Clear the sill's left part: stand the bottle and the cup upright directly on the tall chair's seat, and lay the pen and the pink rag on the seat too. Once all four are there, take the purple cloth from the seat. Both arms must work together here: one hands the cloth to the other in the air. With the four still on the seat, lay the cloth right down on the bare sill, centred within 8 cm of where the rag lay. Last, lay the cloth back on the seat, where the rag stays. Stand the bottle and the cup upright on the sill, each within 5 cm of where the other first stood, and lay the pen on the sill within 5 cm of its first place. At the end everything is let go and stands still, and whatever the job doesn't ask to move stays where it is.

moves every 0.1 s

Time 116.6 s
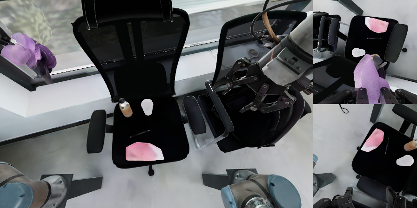C562 R558579296483598498441492580061 L402563326540590517419544461017

L440463515496495513490
L455473511497497510490
L470482507498498506490
L483490504498499504490
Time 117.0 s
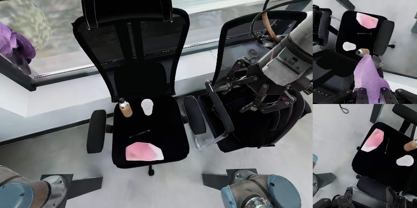C562 R558579296483598498441492580061 L391556329531594516417535458017

L491495502
L496498501
L498499501
hold
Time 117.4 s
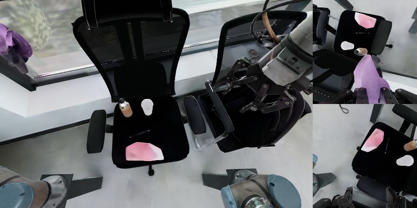C562 R558579296483598498441492580061 L389555329530594515416534457017

hold
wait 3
L501504505
L503513520
L504528542
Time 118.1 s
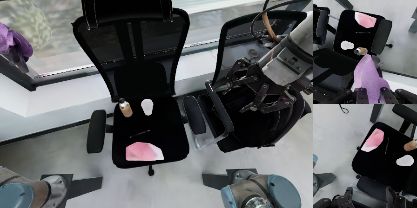C562 R558579296483598498441492580061 L389556331530594515416533457017

L505547568
L504570593
L499594614
L498580593
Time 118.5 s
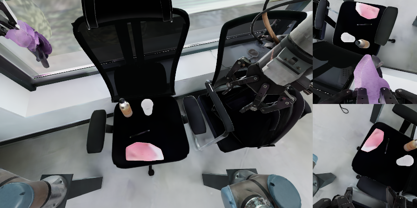C562 R558579296483598498441492580061 L391567347530594515416533457017

L491600602
L492577573
L484602585
L486580563
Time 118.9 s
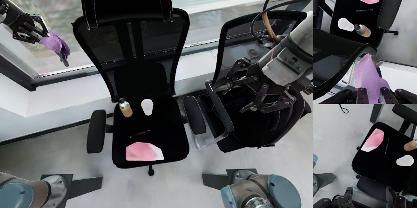C562 R558579296483598498441492580061 L388591372530594515416533457017

L477609576
L481586557
L471617567
L477592549
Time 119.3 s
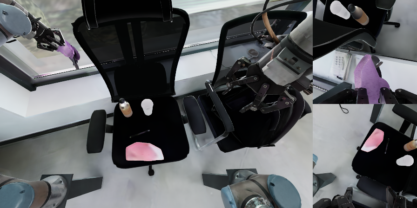C562 R558579296483598498441492580061 L384611386530594515416533457017

L466623555
L473596539
L462625541
L470597529
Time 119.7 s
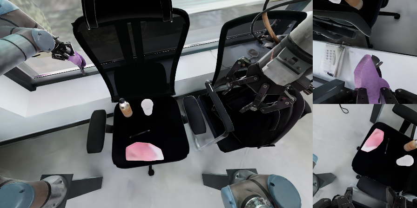C562 R558579296483598498441492580061 L376641399530594515416533457017

L460622528
L469594519
L461615516
L456628510
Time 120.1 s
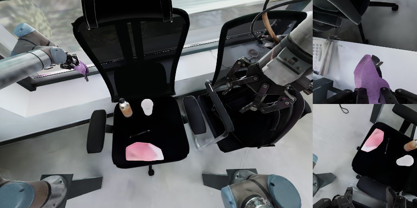C562 R558579296483598498441492580061 L367666405530594515416533457017

L464604505
L462609499
L465602494
L467594491
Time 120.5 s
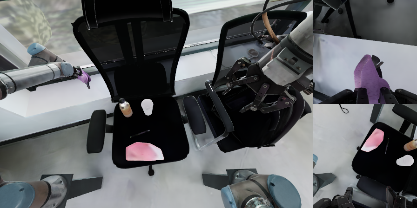C562 R558579296483598498441492580061 L358693406530594515416533457017

L474576490
L482552492
L490531494
L495517496
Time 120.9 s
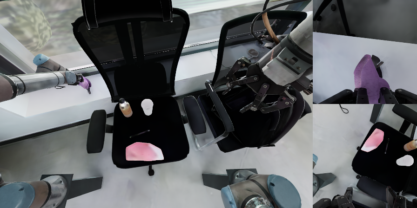C562 R558579296483598498441492580061 L353707404530594515416533457017

L498509498
L499505499
L500503499
hold
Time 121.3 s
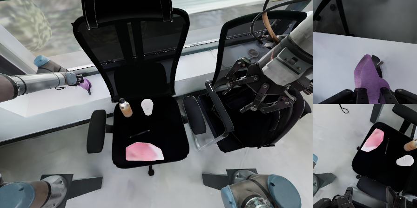C562 R558579296483598498441492580061 L352709404530594515416533457017

hold
hold
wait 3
L471521489
L419560462
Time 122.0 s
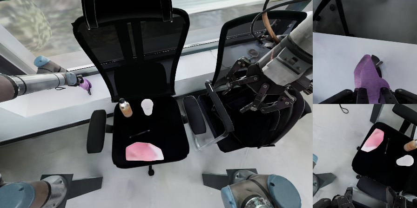C562 R558579296483598498441492580061 L350710403530594515416534457017

L420559463
L407571451
L432552462
L454537471
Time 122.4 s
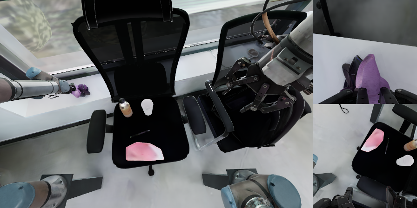C562 R558579296483598498441492580061 L330725393530594515416534457017

L475522482
L487510491
L494505496
L497503498
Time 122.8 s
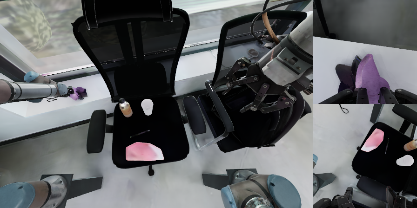C562 R558579296483598498441492580061 L326729390530594515416534457017

L498502499
hold
hold
hold
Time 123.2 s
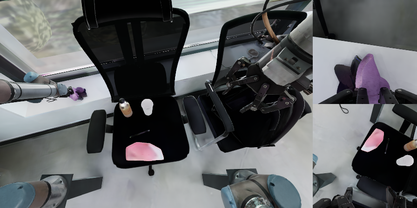C562 R558579296483598498441492580061 L325730390530594515416534457017

hold
hold
L501499501
L501499501
L501499501
L501499501
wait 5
L500499500501500499540
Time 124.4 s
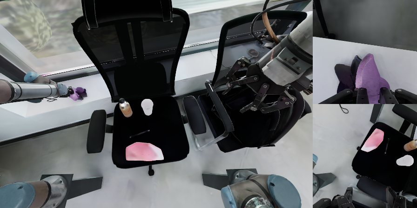C562 R558579296483598498441492580061 L325730390530594515416533457017

L500499500501500500540
L500499500501500500540
L499499499500500500540
L496486498500500500531
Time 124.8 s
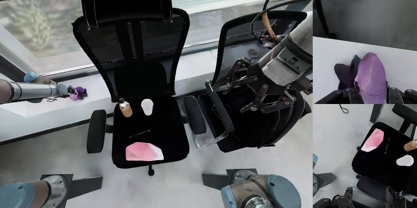C562 R558579296483598498441492580061 L326729390530594516416534457048

L494473496500500500515
L495467497499507503500
L498465499499514506500
L502470502499521509500
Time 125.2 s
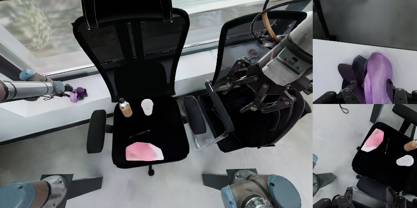C562 R558579296483598498441492580061 L324722389529595514414532461056

L505475505500526511500
L508479507500529512500
L508482507500530513500
L509483508499531513500
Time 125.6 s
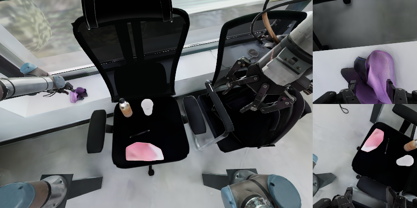C562 R558579296483598498441492580061 L326717391522597508405524482056

L509484508499531513500
L509484508499531513500
L509484508499531513500
L509484508499531513500
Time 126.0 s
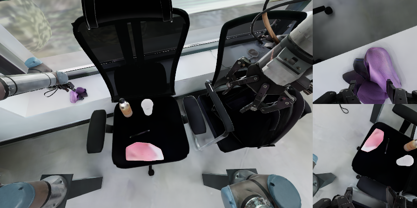C562 R558579296483598498441492580061 L328714392514599503401514504056

L509484508499531513500
L508485508499529512500
L508486507500526511500
L506490506500519508500
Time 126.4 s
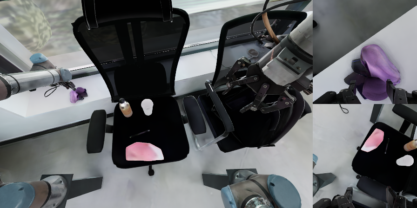C562 R558579296483598498441492580061 L330710394505600500404504528056

L504493504500512505500
L502496503500507503500
L501498502500504502500
L501498501
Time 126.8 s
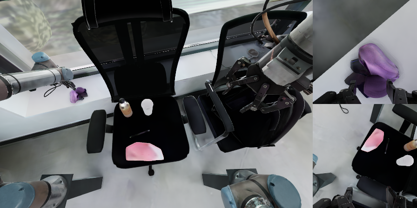C562 R558579296483598498441492580061 L331709395500600500408500538056

hold
hold
hold
hold
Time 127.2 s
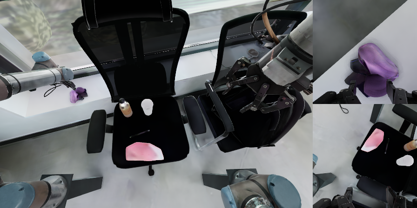C562 R558579296483598498441492580061 L331708395500600500408500539056

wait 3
L496519499500501500500
L489553496500504500500
L486571494500505500500
L486565492499505500500
L490548493499503500500
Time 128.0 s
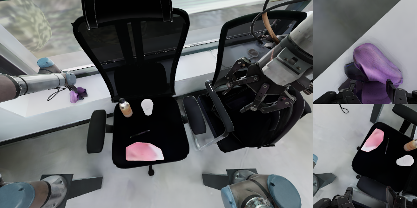C562 R558579296483598498441492580061 L328720394500600500409499542056

L494529495
L496516496
L498509497
L498506498
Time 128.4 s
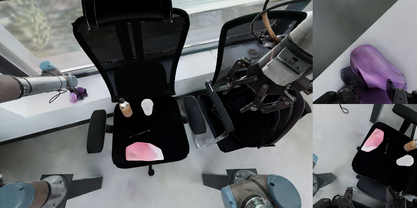C562 R558579296483598498441492580061 L327725394500600500410500543056

L499504498
L499502499
hold
hold
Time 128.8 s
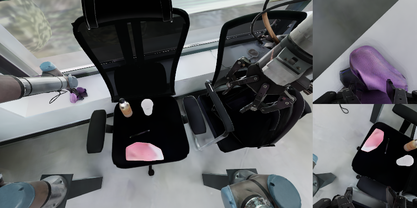C562 R558579296483598498441492580061 L327726393500600500410500543056

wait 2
L501500500
L501501501
L501502501
L500503501
L500504501
L500504501
L500504502
L500504502
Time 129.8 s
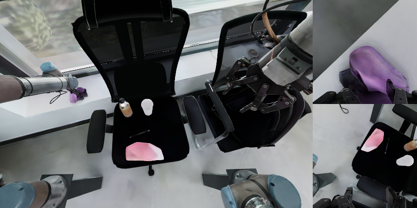C562 R558579296483598498441492580061 L327727393500600499410500543056

L500504502
L500504502
L500504502
L500504501501501500500
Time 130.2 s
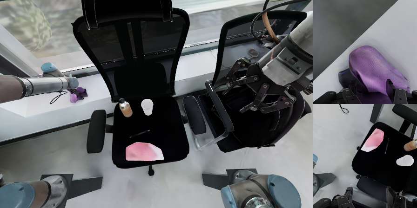C562 R558579296483598498441492580061 L327728393500600499410500543056

L500503501
L500504501
L500504500
L500505500
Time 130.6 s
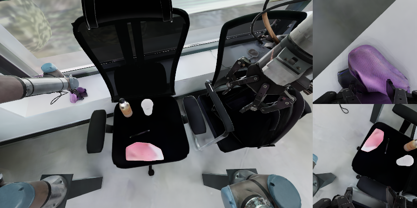C562 R558579296483598498441492580061 L327729393500600500410499544056

L500505500
L500505500
L500505500
L500505500
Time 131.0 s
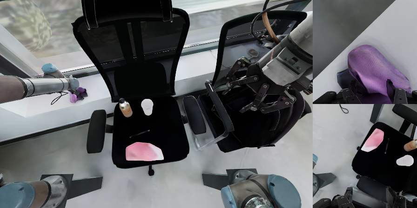C562 R558579296483598498441492580061 L327730393500600500410499544056

L500505500
L500505501
L500505501
L500504501
